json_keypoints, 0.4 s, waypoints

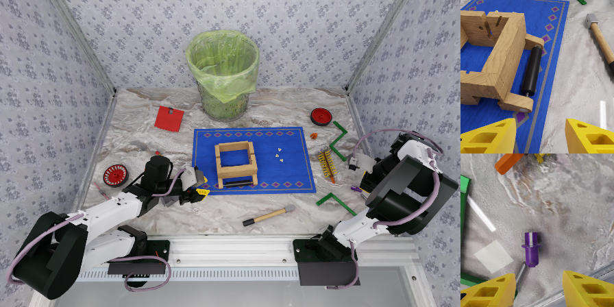R 222 -477 76, 7 7 -99, 83 -55 2, 35. L 197 89 97, 22 -85 -47, -97 -25 0, 35. Camera -112 -2 853, 50 0 -87, 0 -100 -1
{"right": {"points": [213.1, -485.5, 195.0, 199.0, -461.5, 75.0, 244.8, -492.0, 76.2]}, "left": {"points": [170.0, 191.6, 153.8, 170.0, 82.3, 97.2, 223.4, 96.1, 97.4]}}

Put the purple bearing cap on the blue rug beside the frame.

{"right": {"points": [206.5, -485.7, 173.2, 185.9, -466.0, 53.3, 233.3, -495.6, 53.3]}, "left": {"points": [170.2, 191.7, 153.7, 170.4, 82.4, 96.9, 224.0, 96.5, 97.2]}}
